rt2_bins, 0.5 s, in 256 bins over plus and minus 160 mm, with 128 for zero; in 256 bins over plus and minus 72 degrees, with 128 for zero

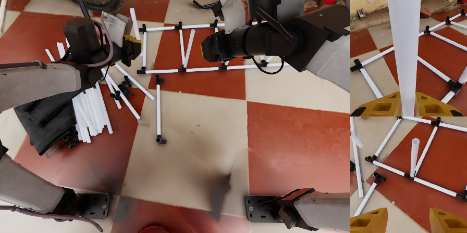R 419 -99 236, 62 41 -67, 48 -87 -9, 39. L 512 139 169, 76 -58 -30, -61 -79 -3, 11. Camera 71 -4 558, 39 2 -92, 1 -100 -2

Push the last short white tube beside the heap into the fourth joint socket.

0 128 128 128 128 128 128 145 130 129 106 128 127 127 255
